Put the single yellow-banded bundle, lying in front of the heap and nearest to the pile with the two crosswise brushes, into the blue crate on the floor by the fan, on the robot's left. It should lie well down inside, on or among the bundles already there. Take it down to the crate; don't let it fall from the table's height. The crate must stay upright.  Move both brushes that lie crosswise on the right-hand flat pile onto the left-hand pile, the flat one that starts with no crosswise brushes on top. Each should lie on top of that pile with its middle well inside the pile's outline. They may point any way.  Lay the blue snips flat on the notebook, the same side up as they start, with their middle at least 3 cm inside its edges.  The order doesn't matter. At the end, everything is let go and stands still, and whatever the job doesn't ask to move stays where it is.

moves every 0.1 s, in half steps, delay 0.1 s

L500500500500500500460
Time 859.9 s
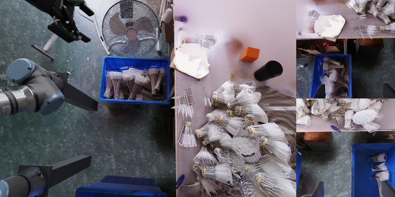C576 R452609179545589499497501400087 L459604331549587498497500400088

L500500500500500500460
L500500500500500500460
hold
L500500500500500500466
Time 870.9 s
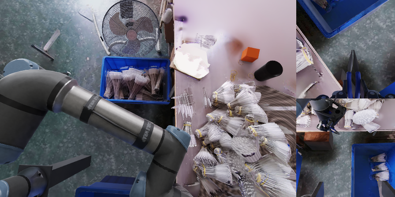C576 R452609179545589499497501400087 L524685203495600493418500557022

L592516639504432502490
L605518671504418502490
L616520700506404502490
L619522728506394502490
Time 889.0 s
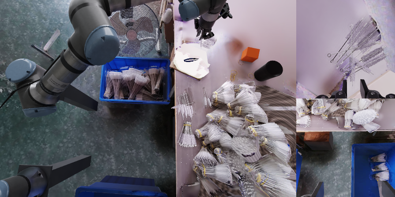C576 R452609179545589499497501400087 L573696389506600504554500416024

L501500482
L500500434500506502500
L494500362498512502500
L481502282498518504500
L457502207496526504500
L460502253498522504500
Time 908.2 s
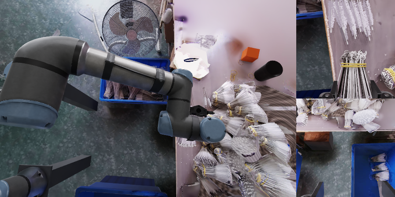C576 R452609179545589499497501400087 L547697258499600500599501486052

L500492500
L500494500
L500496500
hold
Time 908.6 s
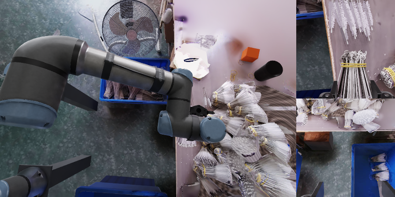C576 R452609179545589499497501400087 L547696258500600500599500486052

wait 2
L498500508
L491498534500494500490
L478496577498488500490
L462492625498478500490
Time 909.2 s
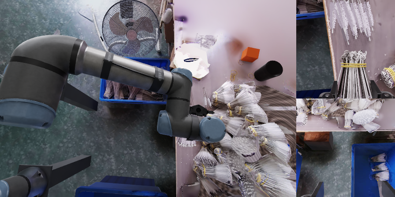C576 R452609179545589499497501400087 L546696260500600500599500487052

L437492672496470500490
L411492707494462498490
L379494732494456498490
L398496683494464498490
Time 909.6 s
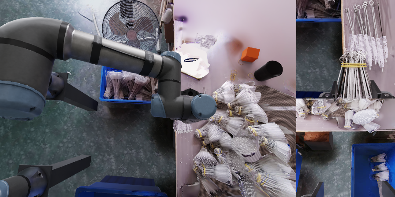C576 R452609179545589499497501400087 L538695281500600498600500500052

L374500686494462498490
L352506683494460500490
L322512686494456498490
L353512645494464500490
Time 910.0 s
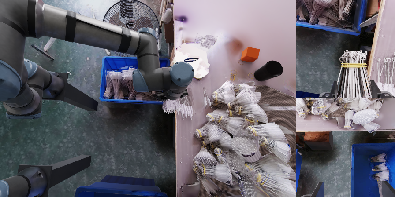C576 R452609179545589499497501400087 L522695304501600496599500516052

L338518633494462498490
L332522617494462498490
L323526606494462498490
L327528590496464498490
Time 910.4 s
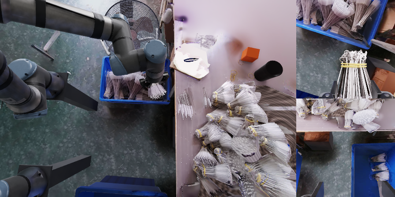C576 R452609179545589499497501400087 L502697321502600494595500532052

L346526569496468498490
L383522548496476498490
L423516528498484500490
L456510515498490500490
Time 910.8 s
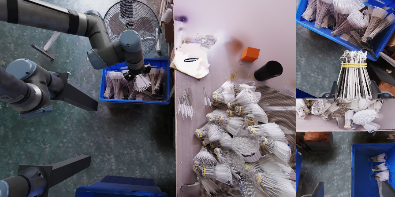C576 R452609179545589499497501400087 L485700329504600493590500543052

L478506509
L490502504
L496502504
hold
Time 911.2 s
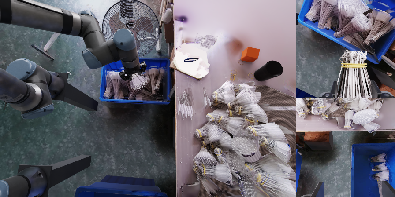C576 R452609179545589499497501400087 L482700329504600492589500545052

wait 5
L502504502
L511518516500498500490
L521538533500494500490
L534564559498490498490
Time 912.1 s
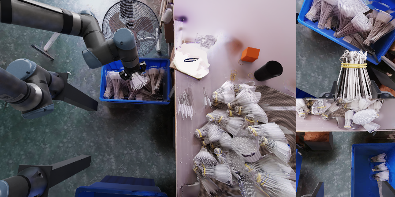C576 R452609179545589499497501400087 L483701331504600492589500546052

L543594585498486498490
L548626611498480498490
L548660633496476498490
L541690651496472498490
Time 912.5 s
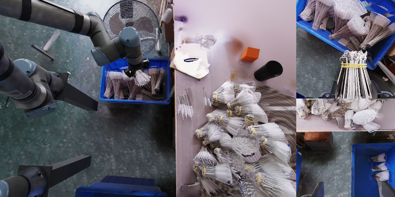C576 R452609179545589499497501400087 L488713341505600492586500552052

L527720665496470496490
L514676630496476498490
L498696634496474496490
L478716635496472496490
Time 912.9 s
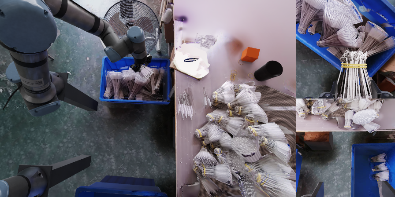C576 R452609179545589499497501400087 L491737359507599490579500561052

L477676605498478498490
L459706609498474496490
L437728608496472496490
L445686584498476498490
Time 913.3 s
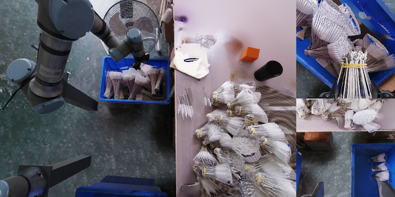C576 R452609179545589499497501400087 L488761373510599490572500569052

L423710580496474496490
L402726569496470496490
L416682551498476496490
L397700539498474496490
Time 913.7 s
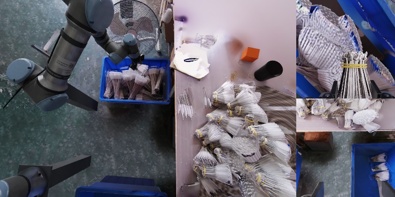C576 R452609179545589499497501400087 L479786383512599490564500577052

L383708522498472496490
L364722506498470496490
L390674497498476498490
L383670482498476496490
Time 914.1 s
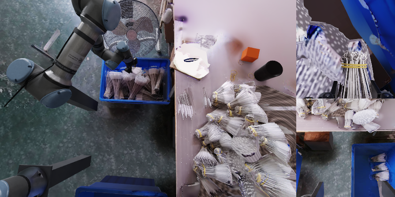C576 R452609179545589499497501400087 L465811386515598491554500584052

L385658466498476496490
L382654454498476496490
L386644444498478496490
L400624441498480496490
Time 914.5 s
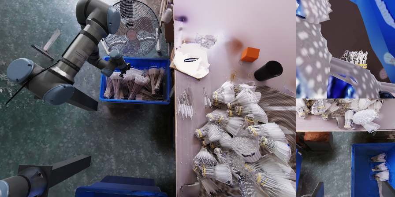C576 R452609179545589499497501400087 L451829382517598491546500589052

L418598445498484498490
L441570456498488498490
L461544469500492500490
L477526483
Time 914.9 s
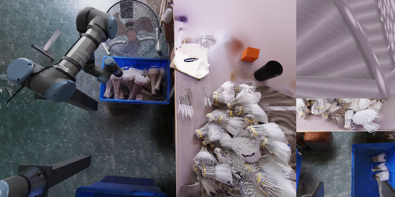C576 R452609179545589499497501400087 L442841376519598492540500592052

L490514490
L494506496
L498504498
hold
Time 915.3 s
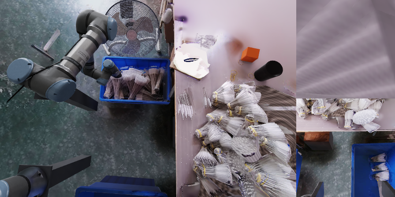C576 R452609179545589499497501400087 L441842375519598492539500592052

hold
L502512498
L504522498
L504522498
L506526496
L506528496
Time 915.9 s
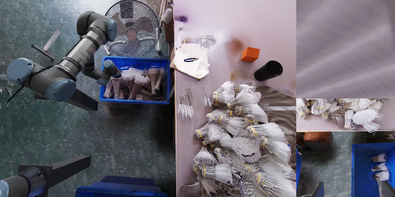C576 R452609179545589499497501400087 L441845375519598493539500592052

L506528496
L506522496498500500522
L504514498498500500522
L502508498498500500522
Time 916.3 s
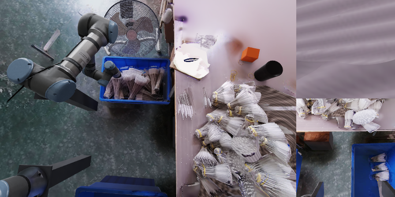C576 R452609179545589499497501400087 L441848375519598492539500592052

L502504498500500500522
L500490498500500500516
L498478500
L494466502
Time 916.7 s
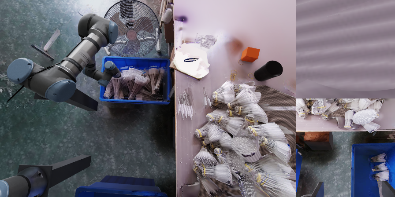C576 R452609179545589499497501400087 L441848374519598492538500592074

L494456506
L492452508
L492450508
L494460506
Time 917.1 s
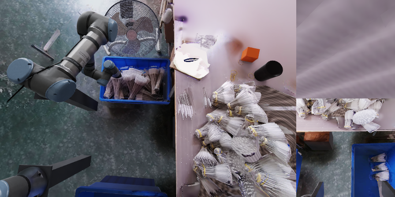C576 R452609179545589499497501400087 L440843375519598492538500592074

L496472506
L498482504
L500490504
L500494504
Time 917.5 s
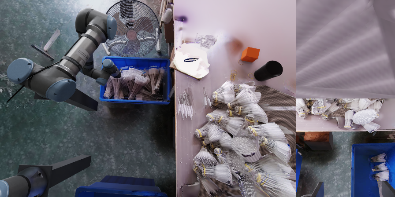C576 R452609179545589499497501400087 L440840375519598492538500592074

L500494504
L500496504
L500498504
hold
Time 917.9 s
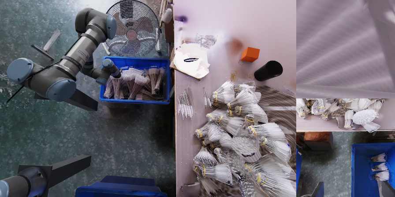C576 R452609179545589499497501400087 L440839375519598492539500592074

hold
L500496504500504498500
L502482514498512498500
L507462530496522498500
L509436546494536498500
L510412560492548496500
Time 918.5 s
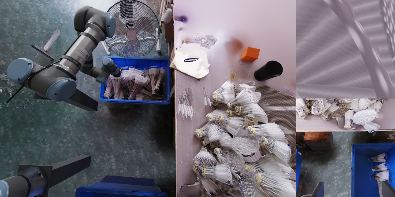C576 R452609179545589499497501400087 L440837378519598490544500590074

L508388568490558494500
L504370568490564490500
L500358564488568488500
L496354554488566486500
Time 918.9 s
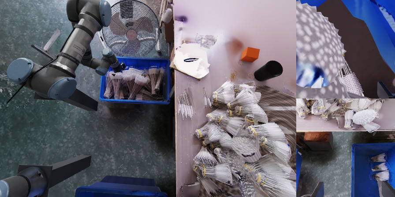C576 R452609179545589499497501400087 L441823386518597482564502576074

L493362544489560484500
L491378532490552486500
L493406520492538488500
L494438512496526492500
